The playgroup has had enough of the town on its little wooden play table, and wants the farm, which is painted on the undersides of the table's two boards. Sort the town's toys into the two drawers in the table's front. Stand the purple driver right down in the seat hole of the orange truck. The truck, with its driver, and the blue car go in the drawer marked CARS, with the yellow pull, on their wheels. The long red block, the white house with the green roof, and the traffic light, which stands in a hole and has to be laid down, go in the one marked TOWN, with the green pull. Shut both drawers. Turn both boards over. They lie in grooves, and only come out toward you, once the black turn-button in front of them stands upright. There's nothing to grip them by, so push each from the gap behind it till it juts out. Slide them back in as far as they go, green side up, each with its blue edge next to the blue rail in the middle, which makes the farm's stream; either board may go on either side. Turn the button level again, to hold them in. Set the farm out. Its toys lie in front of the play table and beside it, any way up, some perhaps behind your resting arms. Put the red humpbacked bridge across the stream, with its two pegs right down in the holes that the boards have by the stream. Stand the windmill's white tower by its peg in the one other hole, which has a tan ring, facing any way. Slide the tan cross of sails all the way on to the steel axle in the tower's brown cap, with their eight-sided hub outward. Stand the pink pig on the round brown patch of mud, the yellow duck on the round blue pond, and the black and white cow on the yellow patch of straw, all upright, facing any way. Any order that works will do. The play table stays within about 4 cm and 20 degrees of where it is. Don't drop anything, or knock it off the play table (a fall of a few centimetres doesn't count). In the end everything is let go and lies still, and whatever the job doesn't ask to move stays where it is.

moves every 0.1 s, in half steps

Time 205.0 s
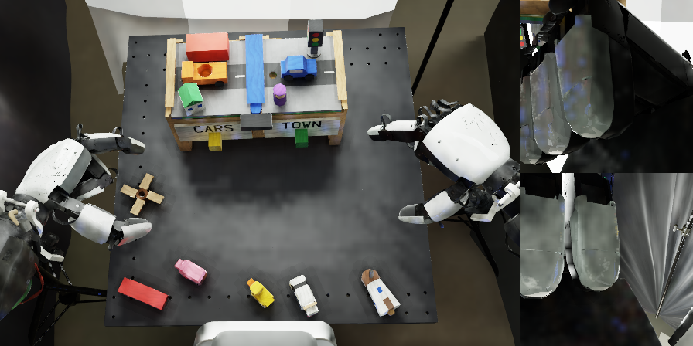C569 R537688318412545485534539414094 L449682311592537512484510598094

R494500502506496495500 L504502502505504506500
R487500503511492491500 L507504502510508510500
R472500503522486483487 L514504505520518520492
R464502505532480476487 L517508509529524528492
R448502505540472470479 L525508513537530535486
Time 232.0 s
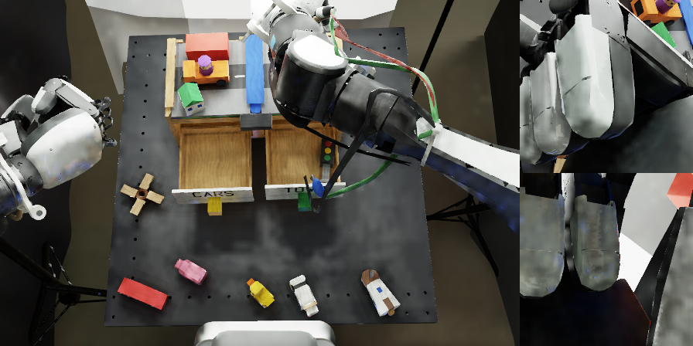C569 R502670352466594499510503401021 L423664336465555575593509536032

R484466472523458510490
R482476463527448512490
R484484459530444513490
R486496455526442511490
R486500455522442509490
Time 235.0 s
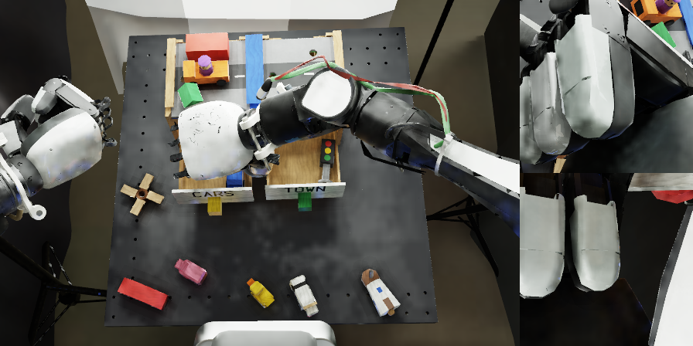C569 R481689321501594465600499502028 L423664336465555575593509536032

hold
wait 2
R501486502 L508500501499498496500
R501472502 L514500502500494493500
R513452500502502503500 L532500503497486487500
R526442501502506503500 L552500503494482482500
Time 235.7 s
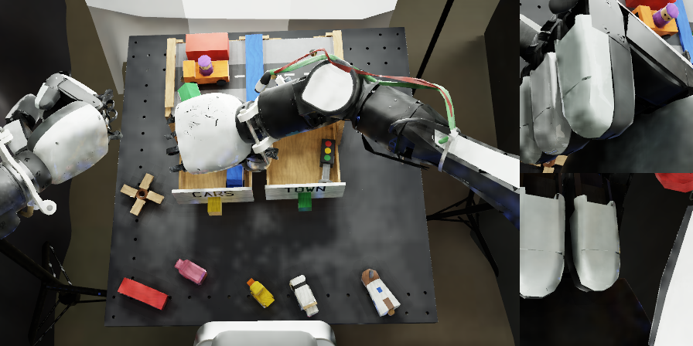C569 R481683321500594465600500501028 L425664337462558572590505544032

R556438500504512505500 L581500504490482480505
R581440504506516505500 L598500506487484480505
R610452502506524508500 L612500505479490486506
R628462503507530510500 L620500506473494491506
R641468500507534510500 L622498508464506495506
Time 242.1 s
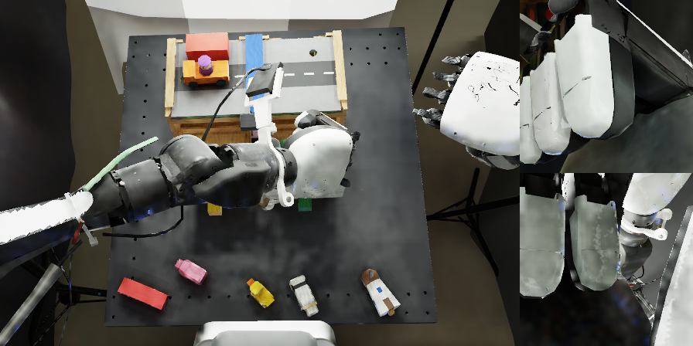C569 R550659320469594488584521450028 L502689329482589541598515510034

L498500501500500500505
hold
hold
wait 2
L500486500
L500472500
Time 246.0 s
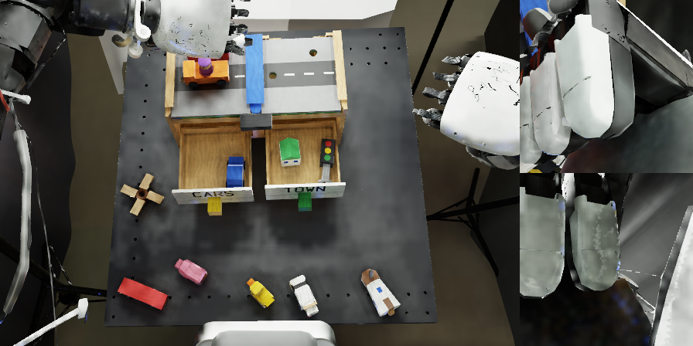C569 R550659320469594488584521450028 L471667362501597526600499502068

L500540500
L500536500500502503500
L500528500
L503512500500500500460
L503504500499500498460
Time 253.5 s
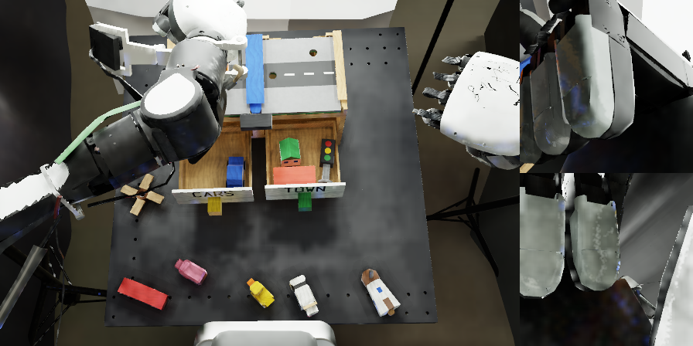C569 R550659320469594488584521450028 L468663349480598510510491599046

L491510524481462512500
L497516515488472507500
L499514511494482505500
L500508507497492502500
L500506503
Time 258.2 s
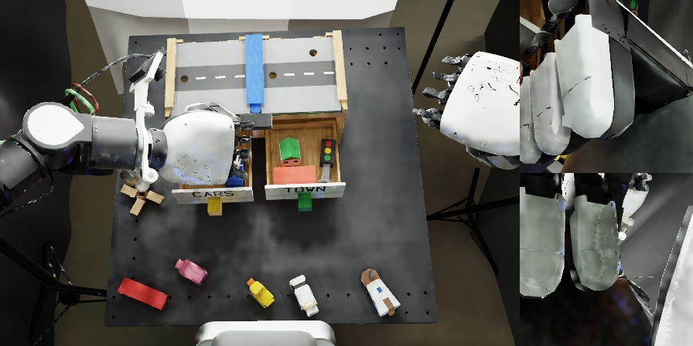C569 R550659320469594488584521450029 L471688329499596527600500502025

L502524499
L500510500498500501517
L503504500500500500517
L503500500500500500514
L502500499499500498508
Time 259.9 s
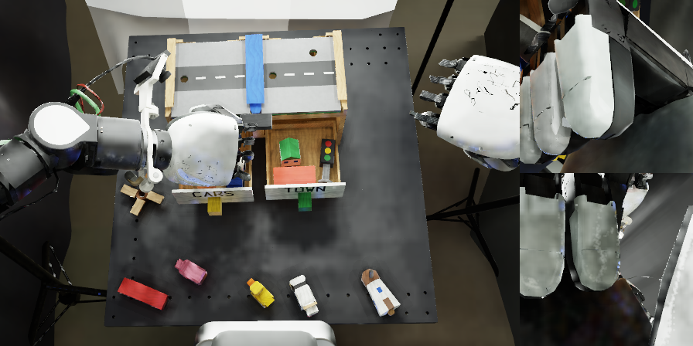C569 R549660319470595491585523453029 L472687328499597526600501502032

R460522480514488495500 L499446483509502498500
R445530471515486493493 L501454462515502496490
R440536465515484493494 L501464446521502494490
R435540461515482493490 L501486429522500496482
R434542460515482493492 L501502419523500497486
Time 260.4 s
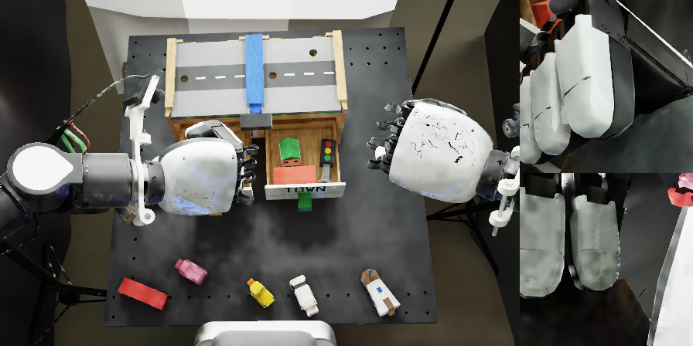C569 R538664316476597505592525468023 L474678320504591541600497499024

R430544458515482493489 L499512420520500497487
R425546454512480493492 L497514424516500498492
R420548451512478493492 L496514432513500497495
R416548453515476493495 L498514438512500499500
R415552452515476493500 L500530447509500498500
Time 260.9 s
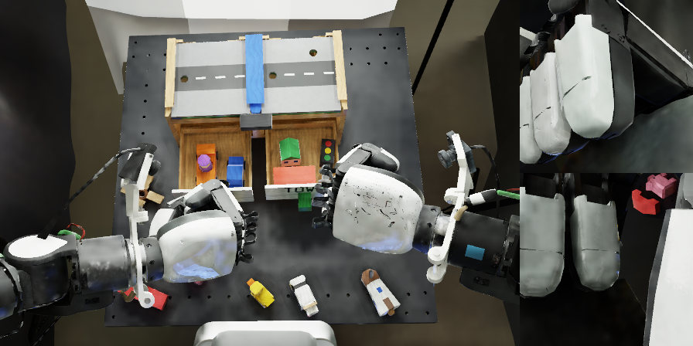C569 R521673309482595526598520492008 L474680304507580560600494496007

R414556450515476493500 L502542456506500498500
R426566456509478496500 L501558469
R436574463506482498500 L505564481496502498500
R456574476502488499500 L507552490
R472572483497494500500 L503542498
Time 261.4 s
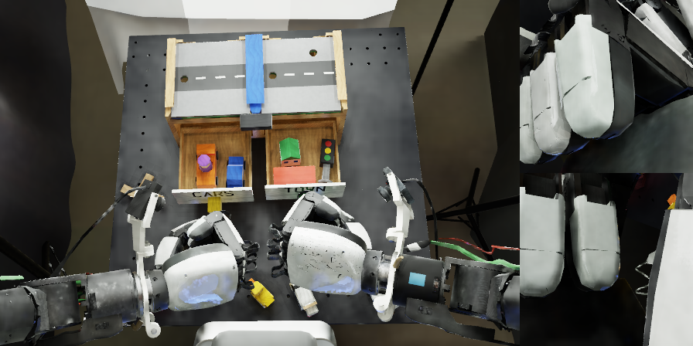C569 R508687302483592535599515508008 L474691299508579561600493496007

R486554491 L503522500
R490540493 L501510502
R493520498
R496508498
hold
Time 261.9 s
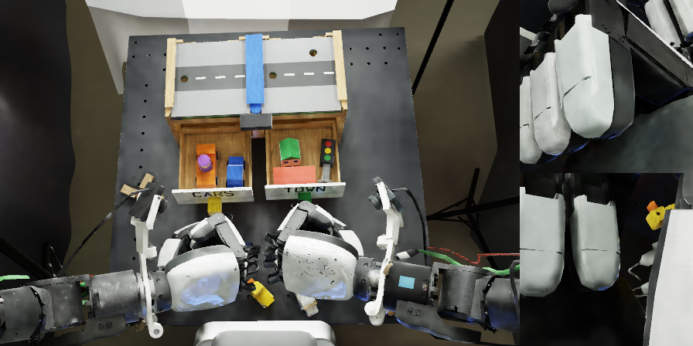C569 R506693302483593534598515508008 L474693300508579561600493496007

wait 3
R499502506 L500500507
R498502514 L499500516
R498500534 L500500533
R498498547 L499498548
R499498558 L498498560
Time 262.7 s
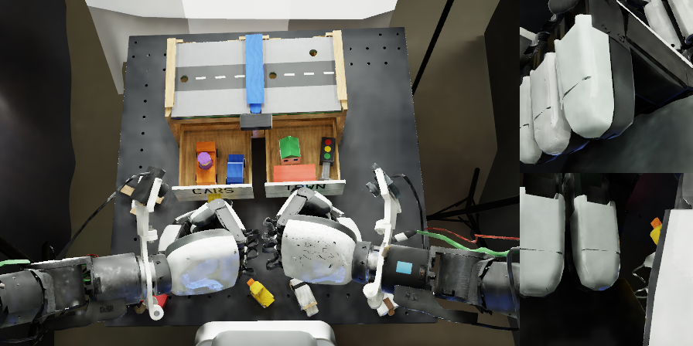C569 R506694307482593531598517508008 L474694305509580560600493496007

R500500566 L497498565
R499500568 L498498570
R498498570 L496498571
R497498562 L497498565
R497498558 L498498560
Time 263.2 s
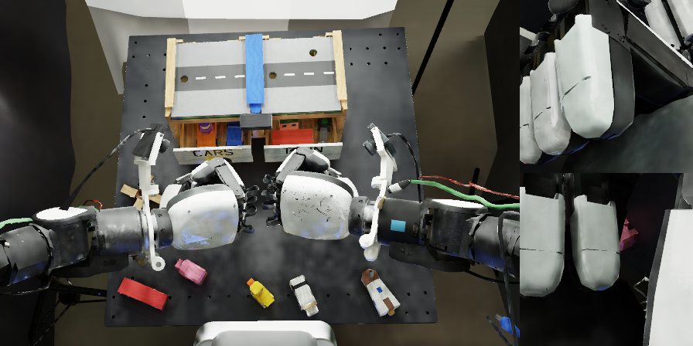C569 R506694321483593532598516508008 L474694320508580560600493496007

R496498548 L499498548
R496498538 L499498541
R497498530 L499500531
R498498524 L499498526
R498498517 L501498517
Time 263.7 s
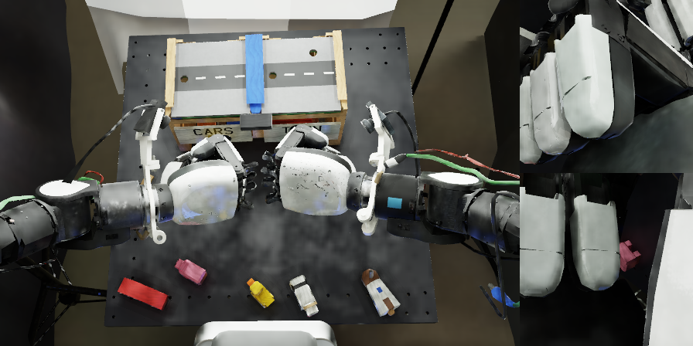C569 R506694329483593532598516508008 L474694327508579561600493496007

R497498512 L500498513
R498498507 L500498507
R498498504 L501498504
hold
hold
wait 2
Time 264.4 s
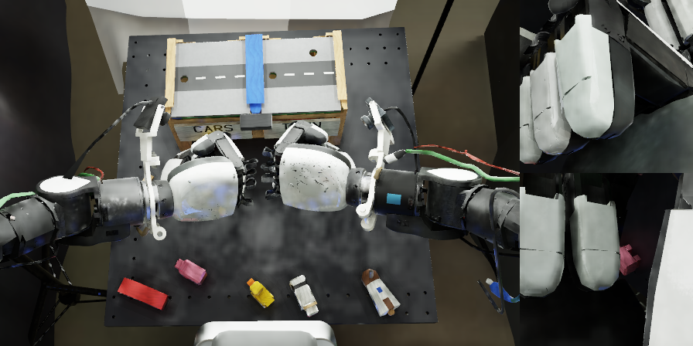C569 R506694330483593533598515508008 L474694328508579560600493496007

hold
R498498501
R498498504
R498498504
hold
hold
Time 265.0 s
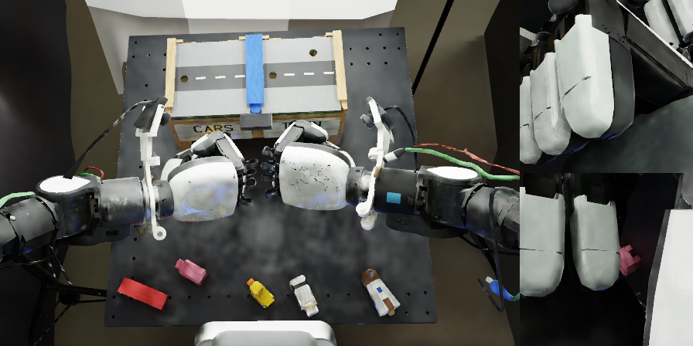C569 R506694330483593532598515508008 L474694328508579560600493496007

hold
R498492494501500502505 L497494492503498500500
R499486486501500502505 L495488484
R498466484504502499539 L475472481504496502500
R493450480506502501538 L454462480504492505500
R492434496511508504540 L419450496509484508500
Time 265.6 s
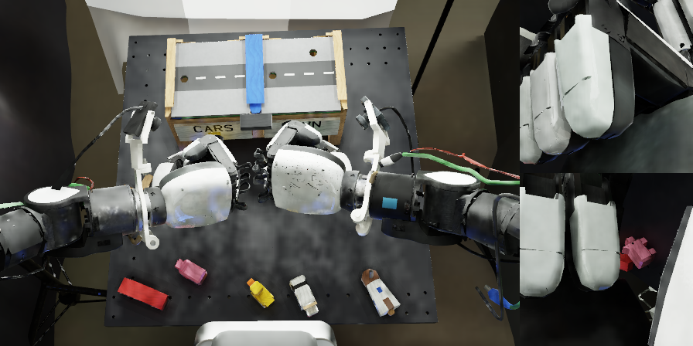C569 R503687328482591537598516508031 L470688326505577564600495499007

R490426507515514506540 L396440509512480509500
R489434519514520509540 L380436521513476510500
R484448522513520510540 L371434528515474513500
R487478515506518511535 L370434531517474512500
R486498508503514510525 L372434530517474512500
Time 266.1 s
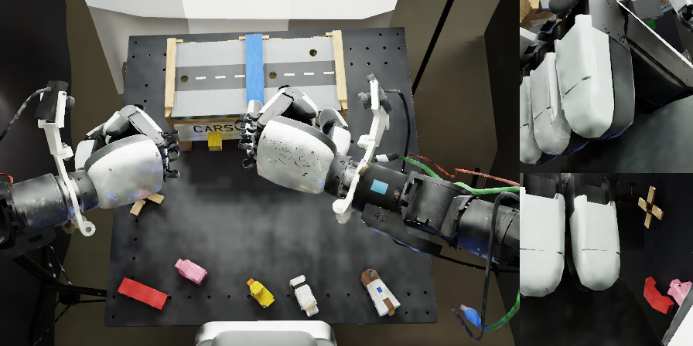C569 R501672335483582554597523496080 L443674332485568572598502518007

R488516497498508507515 L384442526514478512500
R492524493496506505509 L395446525513480510500
R498518494497504502507 L423462518509486508500
R498512494496500501505 L447474510506490505500
R501506494497500500505 L472486503502494503500
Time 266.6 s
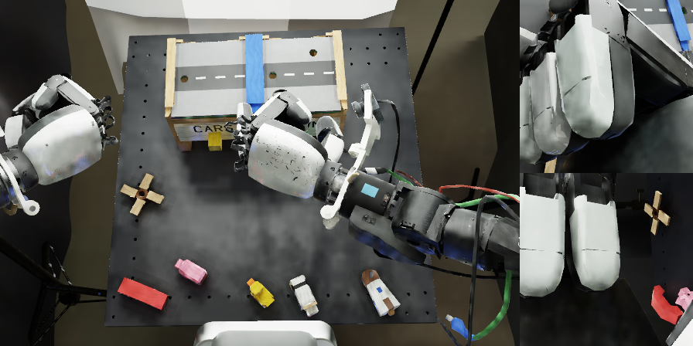C569 R499675334482582554596526493088 L424664337471559575595507531007

R502504496 L490496497
R503506498
R503506498 L499502496
R503504498 L502502496
L502502496
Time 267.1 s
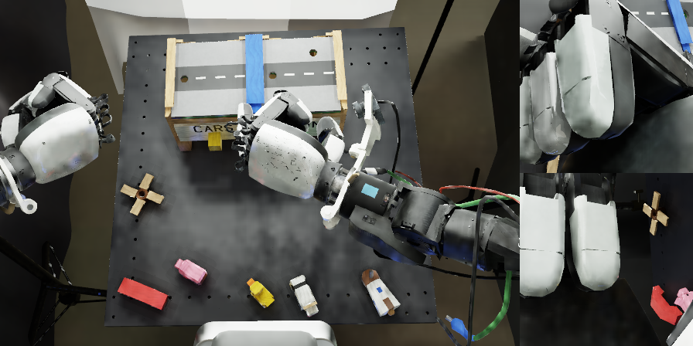C569 R499675334482582554596526492089 L424664337471559575595507531007

L502502496
hold
hold
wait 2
R500508500
R500516500
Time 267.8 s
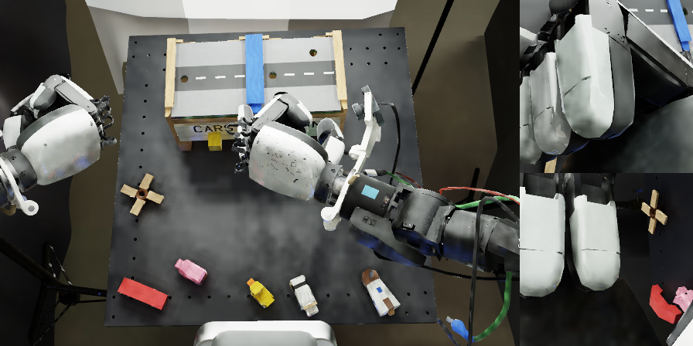C569 R499676334482582554596526492089 L424664337471560575595507531007

R497526500
R493530500
R493530500
R493526500
R498526501
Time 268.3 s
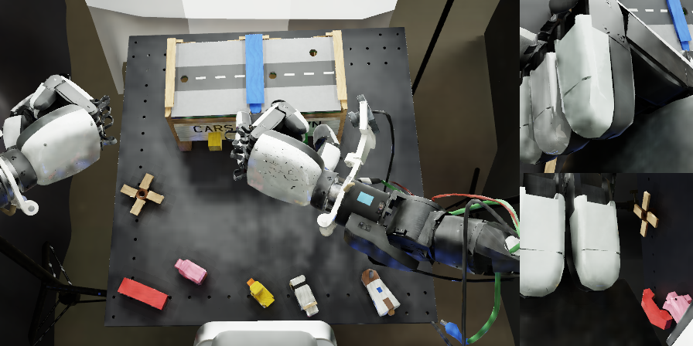C569 R498681334481581555596527493089 L424664337471560575595507531007

R504532499
R512530499
R517528499
R516522501
R512514503
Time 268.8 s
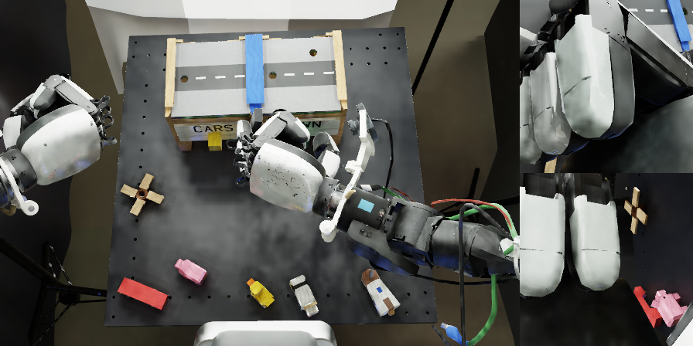C569 R499685333480581554596528494089 L424664337471560575595507531007

R505510504
R498508504
R491506504
R485504504
R490502503
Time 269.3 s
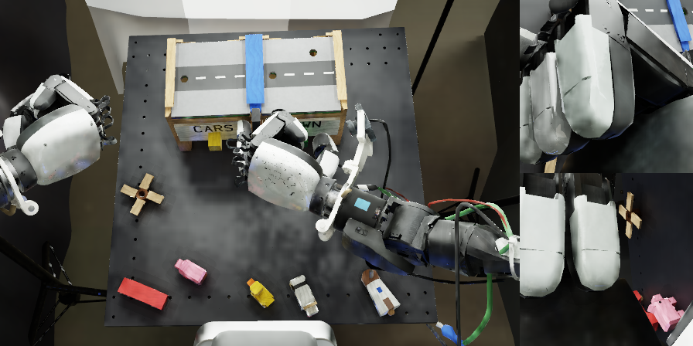C569 R498687334482582554596526492089 L424664337471560575595507531007

R493500500
hold
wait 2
R500486500
R500472497
R500452497498500501493
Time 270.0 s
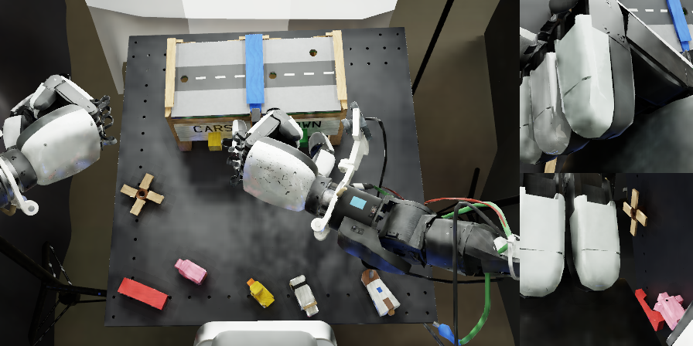C569 R497684333482583553596526493089 L424664337471560575595507531007

R503438498494500502493
R508432504490500500481
R512432509489500499482
R517446525488504491479
R518462539488508484486
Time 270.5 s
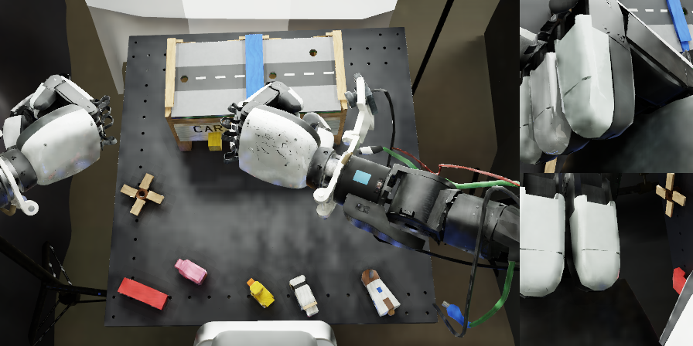C569 R497671334483590541596524489066 L424664337471560575595507531007

R520476555486518478491
R522478571486526475500
R512484569472534483500
R504488565464540490500
R500488556460544500500
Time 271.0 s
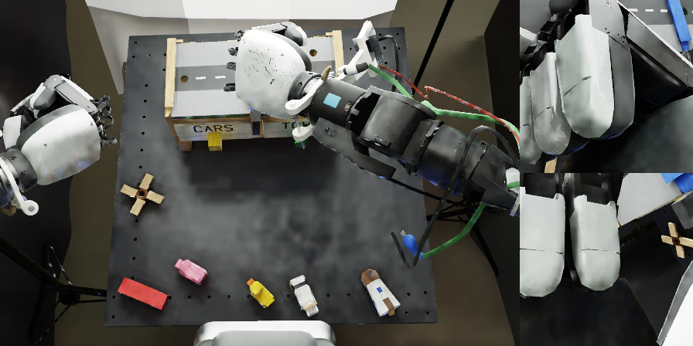C569 R503668349503598519591505458061 L424664337471560575595507531007

R498488547459546509500
R498488540458548514500
R499490538458552517500
R501492537461554518500
R501492534463554518500
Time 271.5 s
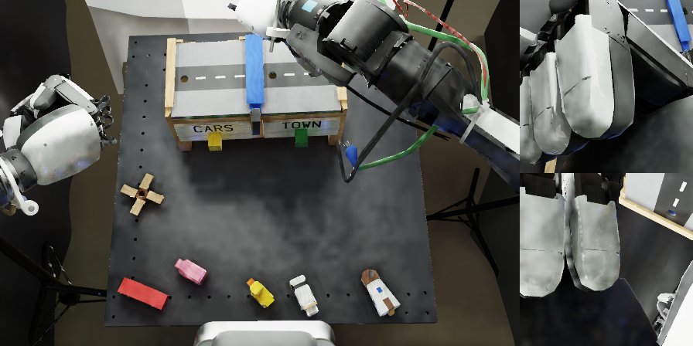C569 R504667357488598483563494423061 L424664337471560575595507531007

R500494533465556517500
R500494530467556516500
R498498527469556516500
R498504524472556516500
R497512520478550514500
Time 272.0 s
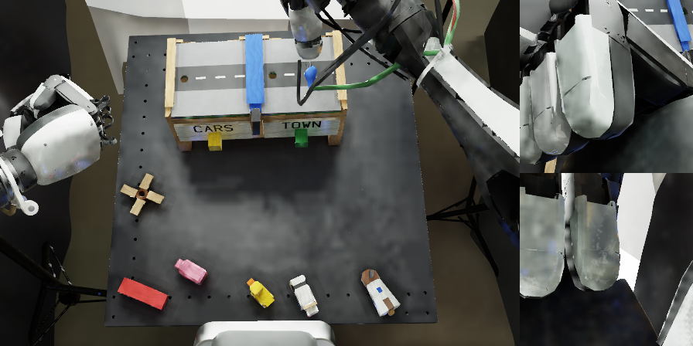C569 R505667363460587470522477405061 L424664337471560575595507531007

R498518517483544513500
R499518511489532509500
R500520507492522503500
R500512503496510501500
R498506501
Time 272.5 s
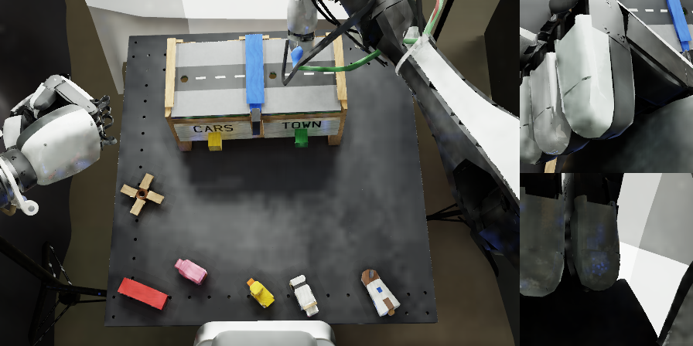C569 R505670366449582473503471404061 L424664337471560575595507531007

hold
hold
hold
hold
R500508500
R500518497
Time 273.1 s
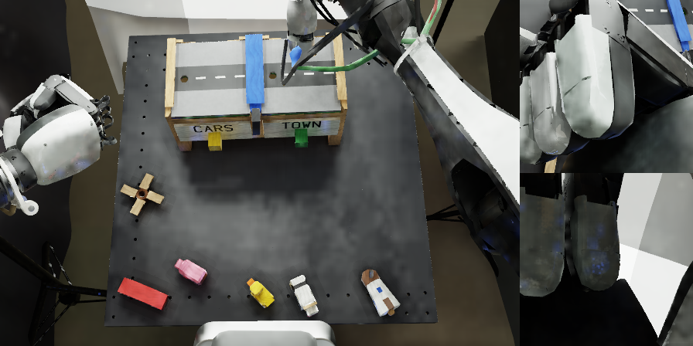C569 R505671366449582473503470405061 L424664337471560575595507531007

R501528492
R503532488
R505524476
R510514470
R511506459
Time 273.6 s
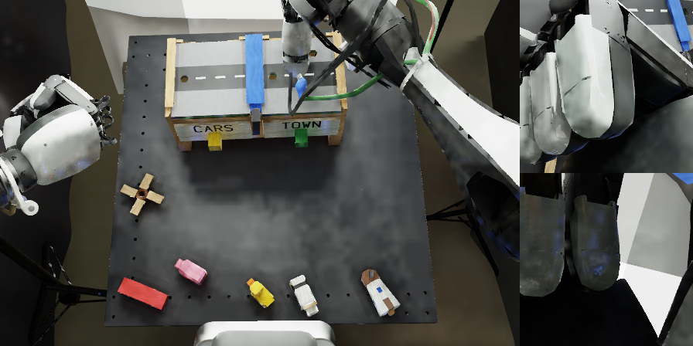C569 R504676361448581473503470404061 L424664337471560575595507531007

R511502451
R513500445
R513500442
R513500445
R513500447
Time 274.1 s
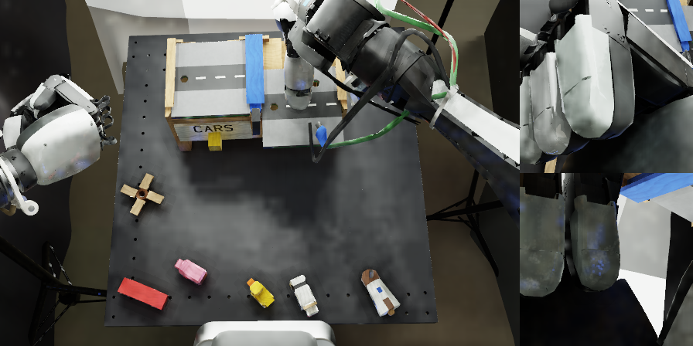C569 R504677348448581473503470405061 L424664337471560575595507531007

R511498461
R511494474
R508478494
R505464506
R501462512
